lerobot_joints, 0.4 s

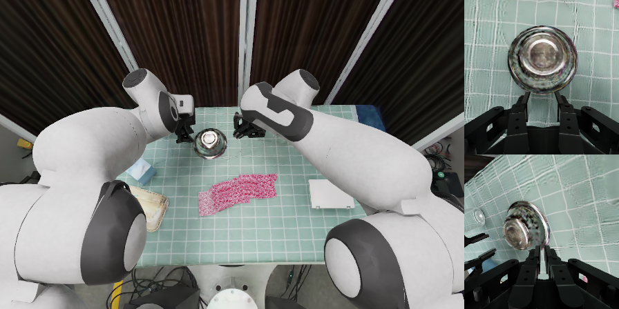R joints 4 38 16 -97 31 134 -40, 630 51 109, -8 52 -85, -20 -84 -50, 7. L joints -6 28 8 -113 -29 140 57, 619 229 80, 5 -25 -97, -98 -20 0, 30. Camera 212 16 896, 39 6 -92, 12 -99 -1
{"right_j1.pos": 4.1, "right_j2.pos": 38.0, "right_j3.pos": 16.1, "right_j4.pos": -97.0, "right_j5.pos": 31.0, "right_j6.pos": 134.1, "right_j7.pos": -39.9, "right_grip.pos": 8, "left_j1.pos": -6.2, "left_j2.pos": 28.0, "left_j3.pos": 7.8, "left_j4.pos": -113.2, "left_j5.pos": -29.4, "left_j6.pos": 140.0, "left_j7.pos": 56.9, "left_grip.pos": 35}

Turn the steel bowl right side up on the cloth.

{"right_j1.pos": 4.9, "right_j2.pos": 43.4, "right_j3.pos": 17.9, "right_j4.pos": -90.6, "right_j5.pos": 28.3, "right_j6.pos": 133.5, "right_j7.pos": -47.8, "right_grip.pos": 1, "left_j1.pos": -6.4, "left_j2.pos": 27.7, "left_j3.pos": 8.0, "left_j4.pos": -113.4, "left_j5.pos": -29.0, "left_j6.pos": 139.9, "left_j7.pos": 56.7, "left_grip.pos": 35}
